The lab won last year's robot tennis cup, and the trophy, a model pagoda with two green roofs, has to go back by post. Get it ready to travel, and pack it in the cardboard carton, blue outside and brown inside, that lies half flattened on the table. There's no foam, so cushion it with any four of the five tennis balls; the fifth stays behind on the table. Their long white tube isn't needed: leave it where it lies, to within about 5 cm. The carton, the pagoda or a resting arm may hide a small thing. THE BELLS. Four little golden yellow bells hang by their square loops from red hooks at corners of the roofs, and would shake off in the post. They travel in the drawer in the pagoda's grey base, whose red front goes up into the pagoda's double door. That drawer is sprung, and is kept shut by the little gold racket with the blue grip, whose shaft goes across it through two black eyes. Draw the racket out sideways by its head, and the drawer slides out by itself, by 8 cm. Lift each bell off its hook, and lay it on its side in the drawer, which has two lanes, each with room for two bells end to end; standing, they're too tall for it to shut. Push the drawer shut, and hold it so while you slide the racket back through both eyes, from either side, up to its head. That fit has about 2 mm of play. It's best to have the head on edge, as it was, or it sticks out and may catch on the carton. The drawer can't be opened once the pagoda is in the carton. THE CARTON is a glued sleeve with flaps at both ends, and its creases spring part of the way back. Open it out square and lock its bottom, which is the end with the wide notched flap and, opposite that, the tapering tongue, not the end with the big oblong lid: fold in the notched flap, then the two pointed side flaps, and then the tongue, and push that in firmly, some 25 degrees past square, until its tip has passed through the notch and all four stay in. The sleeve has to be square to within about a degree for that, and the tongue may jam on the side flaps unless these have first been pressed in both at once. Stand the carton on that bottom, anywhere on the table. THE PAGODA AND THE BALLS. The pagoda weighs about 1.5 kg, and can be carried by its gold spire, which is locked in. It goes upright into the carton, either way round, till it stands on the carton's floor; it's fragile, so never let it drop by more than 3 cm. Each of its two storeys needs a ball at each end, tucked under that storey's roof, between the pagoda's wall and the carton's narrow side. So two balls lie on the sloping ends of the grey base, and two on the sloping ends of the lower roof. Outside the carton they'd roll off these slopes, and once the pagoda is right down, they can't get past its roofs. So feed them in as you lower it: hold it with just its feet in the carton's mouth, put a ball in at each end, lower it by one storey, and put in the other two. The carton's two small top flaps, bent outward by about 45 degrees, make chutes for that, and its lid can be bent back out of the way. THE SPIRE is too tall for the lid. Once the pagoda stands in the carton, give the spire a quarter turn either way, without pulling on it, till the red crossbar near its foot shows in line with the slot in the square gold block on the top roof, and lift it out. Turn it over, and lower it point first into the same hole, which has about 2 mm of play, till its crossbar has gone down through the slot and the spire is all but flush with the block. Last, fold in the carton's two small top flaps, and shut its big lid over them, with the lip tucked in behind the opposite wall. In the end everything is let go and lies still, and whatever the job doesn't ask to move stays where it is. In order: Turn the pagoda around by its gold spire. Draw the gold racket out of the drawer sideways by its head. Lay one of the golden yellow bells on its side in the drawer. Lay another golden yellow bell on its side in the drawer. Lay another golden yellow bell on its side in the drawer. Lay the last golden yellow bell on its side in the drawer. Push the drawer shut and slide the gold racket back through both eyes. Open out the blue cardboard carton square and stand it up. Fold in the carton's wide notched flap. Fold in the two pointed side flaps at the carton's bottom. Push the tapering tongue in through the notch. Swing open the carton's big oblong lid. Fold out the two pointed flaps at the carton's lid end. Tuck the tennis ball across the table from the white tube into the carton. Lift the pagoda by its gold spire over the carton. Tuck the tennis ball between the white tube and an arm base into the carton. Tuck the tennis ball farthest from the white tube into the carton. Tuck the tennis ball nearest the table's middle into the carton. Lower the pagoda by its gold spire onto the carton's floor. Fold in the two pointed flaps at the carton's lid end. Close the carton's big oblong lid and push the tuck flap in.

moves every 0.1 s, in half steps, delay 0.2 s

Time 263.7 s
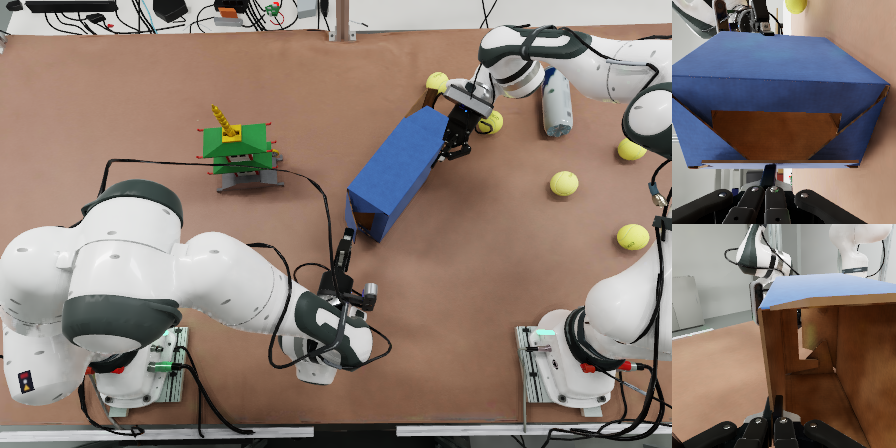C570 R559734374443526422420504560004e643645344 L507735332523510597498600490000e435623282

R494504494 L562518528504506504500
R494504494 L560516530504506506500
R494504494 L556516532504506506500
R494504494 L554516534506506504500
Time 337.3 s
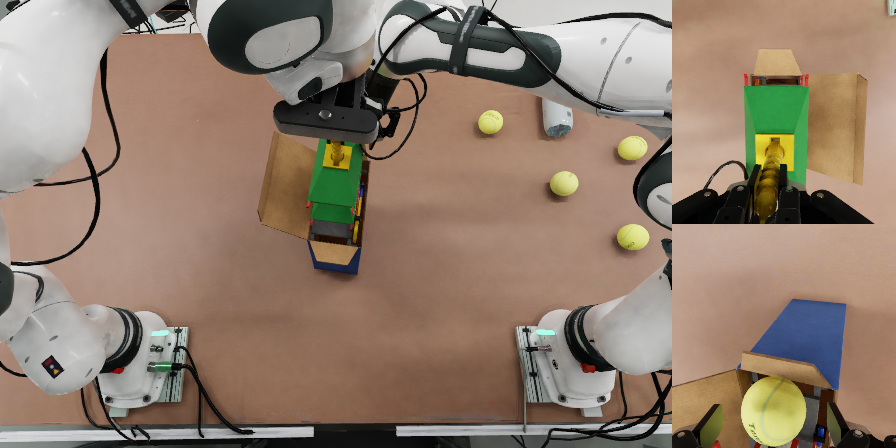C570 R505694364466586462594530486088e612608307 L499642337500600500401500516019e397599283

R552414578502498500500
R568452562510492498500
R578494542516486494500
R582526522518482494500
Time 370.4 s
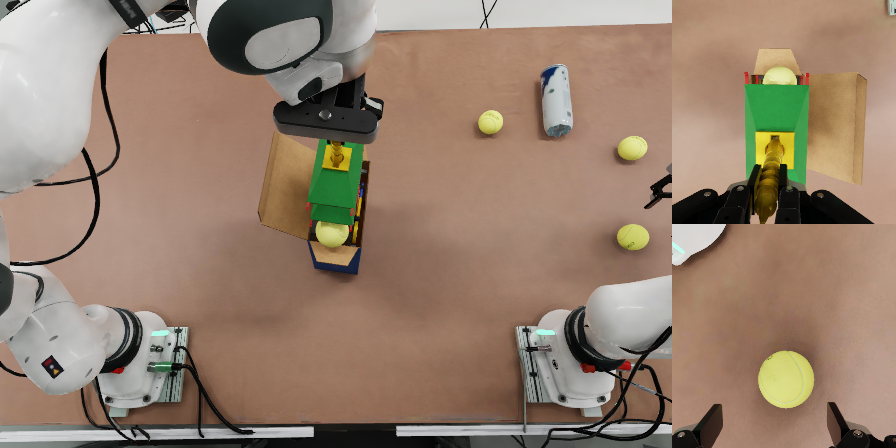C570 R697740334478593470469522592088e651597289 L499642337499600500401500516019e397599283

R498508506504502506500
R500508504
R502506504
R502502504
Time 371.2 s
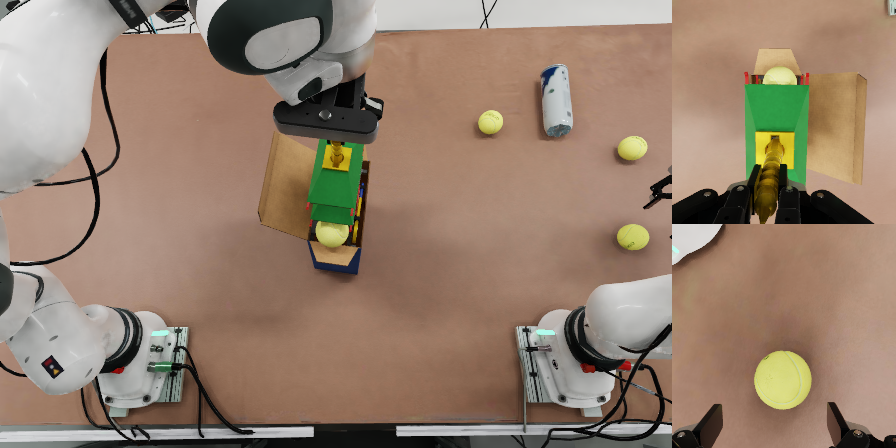C570 R697741335475593472469520593088e651598290 L499642337499600500401500516019e397599283

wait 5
R484524492 L500508500
R470550484 L500518500
R472550484 L500518500
R472570476 L500526500
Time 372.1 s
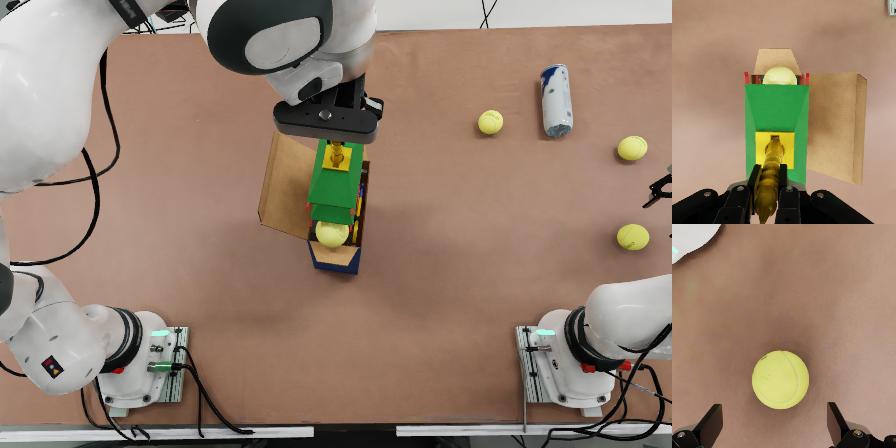C570 R697742335475593472469520593088e651598291 L499642337499600500401499516019e397599283

R474580474 L500534500
R482564478 L500530500
R484558476 L500534500
R486550480 L500534500
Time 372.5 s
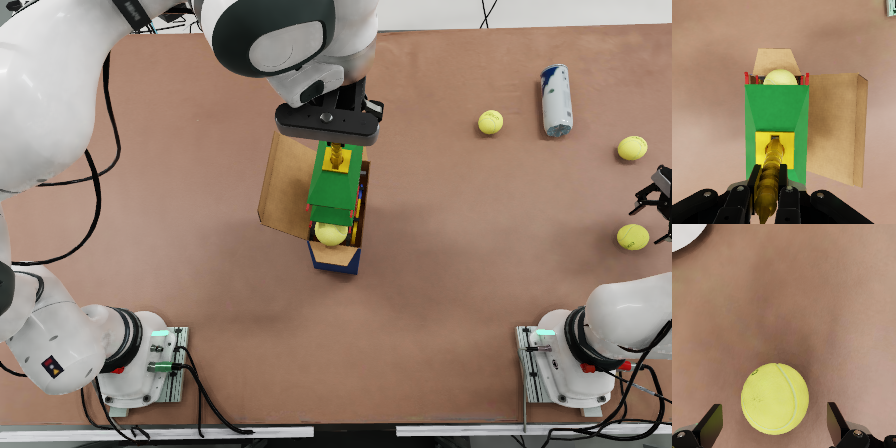C570 R693750333474592471470520593088e652600296 L499644337499600499401499516019e397599283

R490534486 L500538498
R492520488 L498540498
R496510492 L496540498
R496504494 L494540496
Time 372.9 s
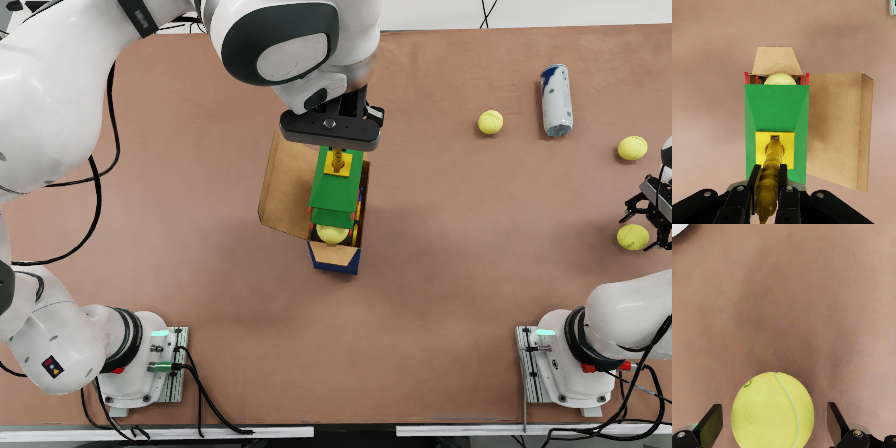C570 R691757331475592470469521593088e652602301 L500648337498600499401498516019e397599283

R496502496e508494480 L492538496
R494502496e510494480 L490538494
R494500494504500498460 L488536494
R498496492502498498460 L488536492
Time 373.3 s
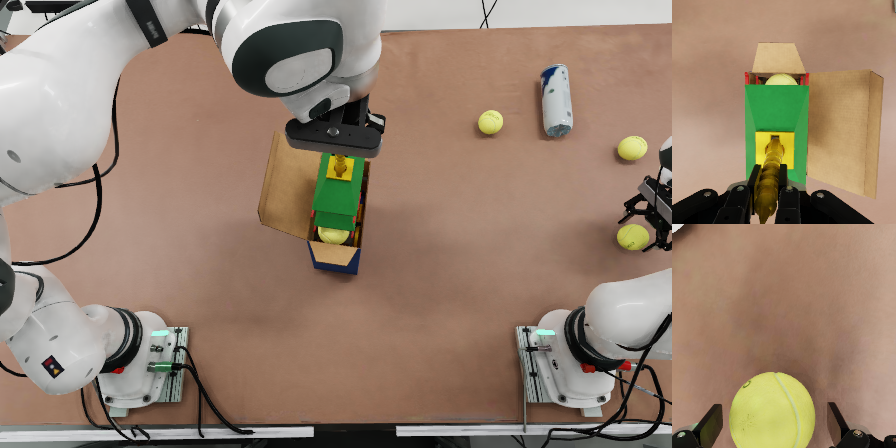C570 R691758331475592471469521593088e653602302 L501653338498600499401498515019e397599283

R498492492502498498460 L486534492
R498490496500498498460 L484534492
R500490498500498498460 L484532492
R500492498500498498460 L482532492
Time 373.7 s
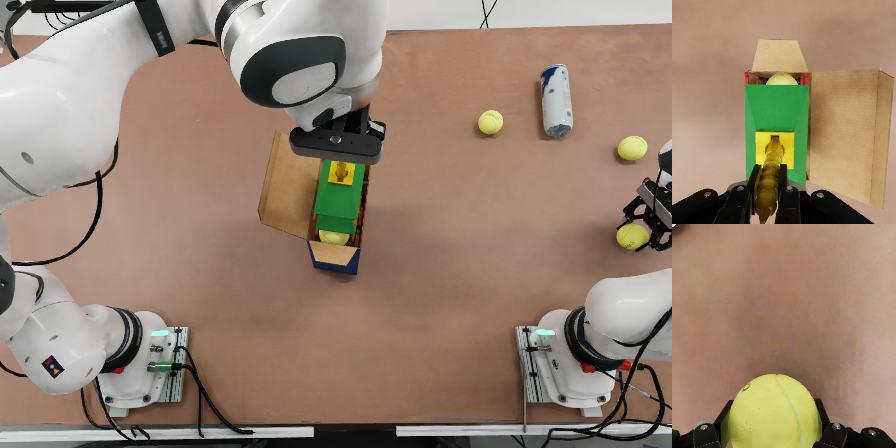C570 R691759330474593472470520593068e654602301 L502658338498600499401498515019e397599283

R502496498498500498460 L482522490
L482514490
R502482500 L480504490
R500468500 L480500490
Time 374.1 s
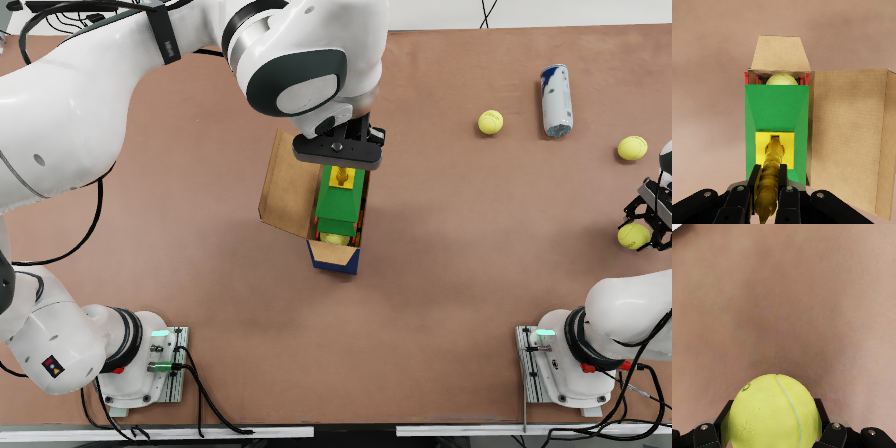C570 R691757330475593472468519593068e653601298 L502662338498600498401498515019e397599283

R500456500 L480498490
R498460500 L480498488
R498460500 L482500488
R498466496 L482502490
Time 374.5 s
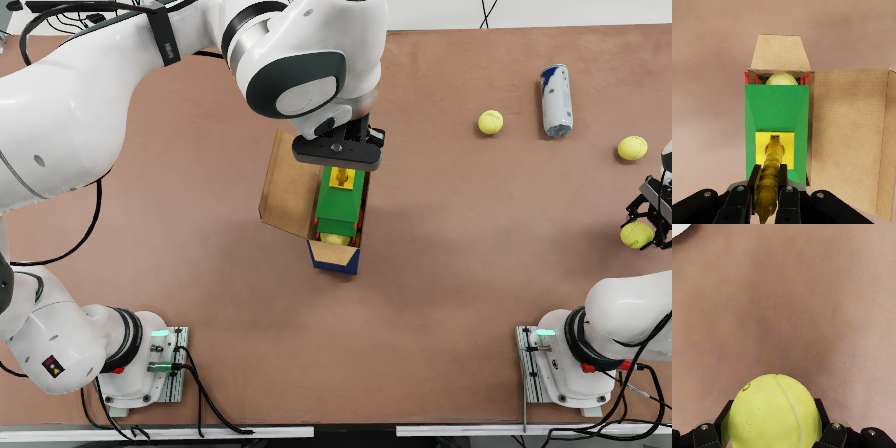C570 R691755331477593472469520593068e653600296 L502663338499600499401499515019e396599283

R498470494 L486506492
R498474494 L492508496
R498474494 L498508500
R498476494 L504506502
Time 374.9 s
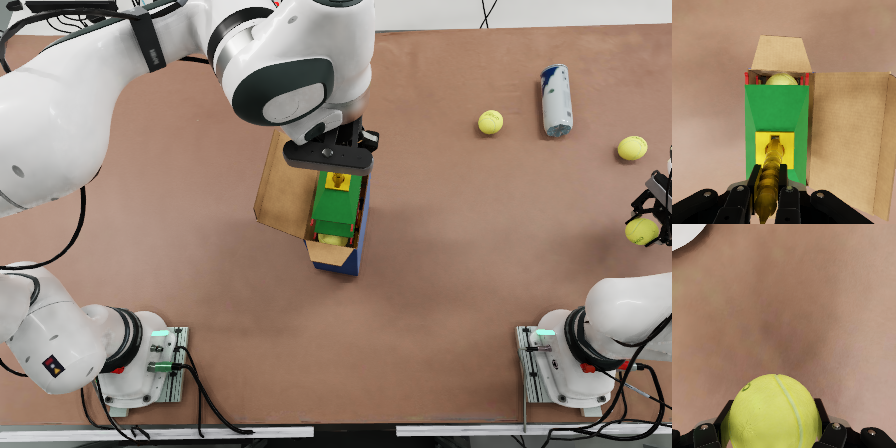C570 R691750331477593472469520593068e652598291 L499662336500600500401500516019e393598280

R500476494 L506504504
R500480494 L506502504
R500484494 L506500502
R500490494 L506500502
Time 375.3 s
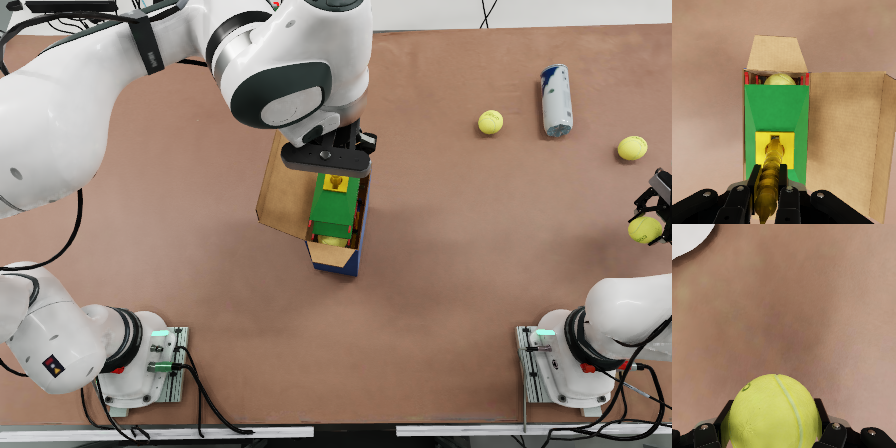C570 R691747331477593472469520593068e651597289 L499663336500600500401500516019e393597280

R498494494 L506500502
R498496494 L506500502
R498496494 L506500502
R500496496 L506500502
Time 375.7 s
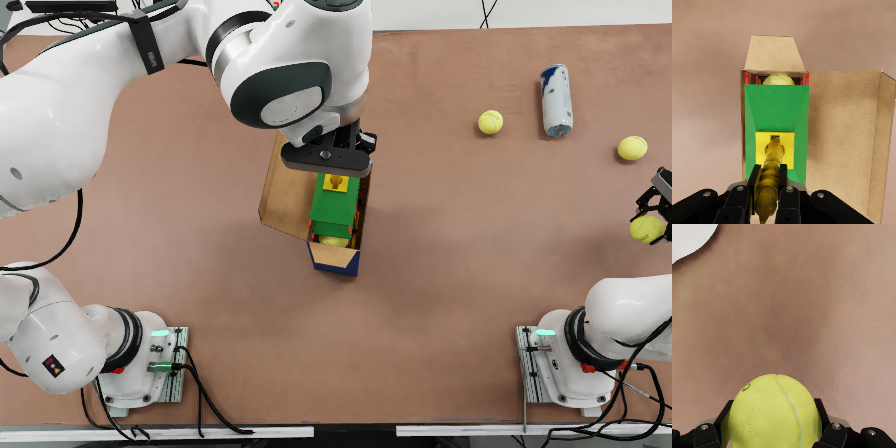C570 R691746331477593473469520593068e651597287 L499663336500600500401500516019e393597280

L506500502
R500498502 L506500502
R500498506 L504498502
R500498506 L504498502
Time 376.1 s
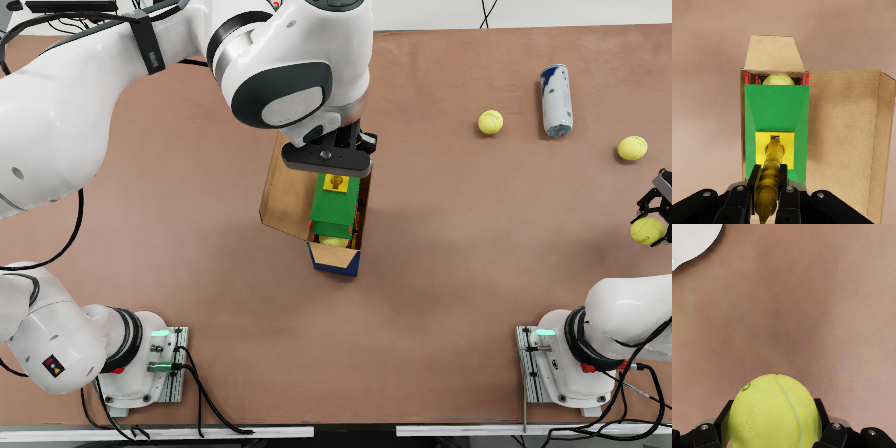C570 R691746330476593472470520593068e651597287 L499663336500600500401500516019e393598280

R500500504
R502500504
R504500502
R504500502 L496498498
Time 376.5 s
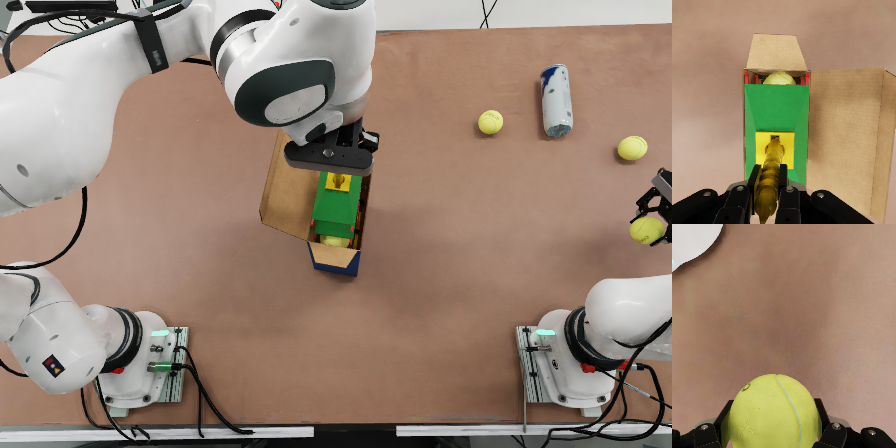C570 R690745330476593472469520593068e651597287 L500663337500600500401500516019e394598281

L496498498
L496500498
hold
hold
